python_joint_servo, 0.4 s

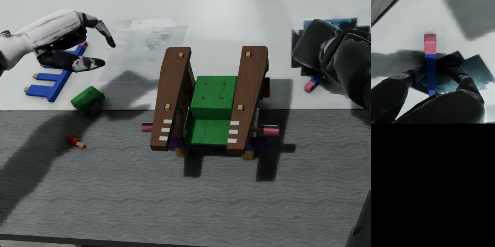R joints -67 -25 78 61 -51 -15 -3, 639 -195 7, 40 -28 -87, 59 81 1, 16, tips 3 91 172, 5 132 184, -7 91 119, -28 92 121, -46 95 119. L joints -45 40 -21 12 12 -12 -28, 521 148 179, -2 -72 -70, 79 -44 42, 26, tips 14 104 164, 16 154 170, 22 103 108, 41 105 108, 58 110 105. Camera -27 -184 720, 58 25 -77, 16 -97 -19
right.servo_j([-1.168, -0.429, 1.355, 1.067, -0.896, -0.268, -0.060])
right.gripper.move(0.016)
right.move_thumb(0.003, 0.091, 0.172)
right.move_index(0.005, 0.132, 0.184)
right.move_middle(-0.007, 0.091, 0.119)
right.move_ring(-0.028, 0.092, 0.121)
right.move_little(-0.046, 0.095, 0.119)
left.servo_j([-0.778, 0.698, -0.361, 0.206, 0.208, -0.213, -0.494])
left.gripper.move(0.026)
left.move_thumb(0.014, 0.104, 0.164)
left.move_index(0.016, 0.154, 0.170)
left.move_middle(0.022, 0.103, 0.108)
left.move_ring(0.041, 0.105, 0.108)
left.move_little(0.058, 0.110, 0.105)

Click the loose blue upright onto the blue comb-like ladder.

right.servo_j([-1.178, -0.431, 1.435, 1.068, -0.847, -0.248, -0.086])
right.gripper.move(0.000)
right.move_thumb(0.003, 0.093, 0.172)
right.move_index(0.005, 0.130, 0.183)
left.gripper.move(0.031)
left.move_thumb(0.014, 0.105, 0.164)
